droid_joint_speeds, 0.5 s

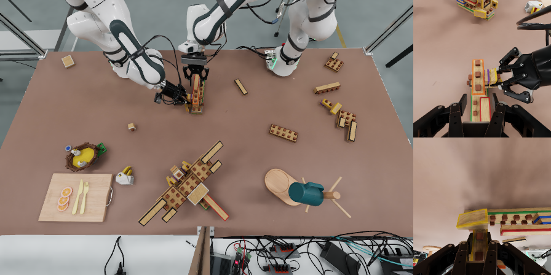R joints 25 13 26 -144 125 156 23, 282 -93 84, 6 71 -70, -100 8 0, 31. L joints -59 19 -18 -120 54 135 -111, 226 -45 155, 50 -6 -87, -10 -99 2, 54. Camera 827 28 939, -34 -2 -94, 0 100 -2

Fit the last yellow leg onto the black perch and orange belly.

[-0.01, 0.00, 0.01, 0.00, 0.00, 0.00, 0.00, 1.00, 0.00, 0.00, -0.01, 0.00, 0.00, 0.00, 0.00, 0.40]
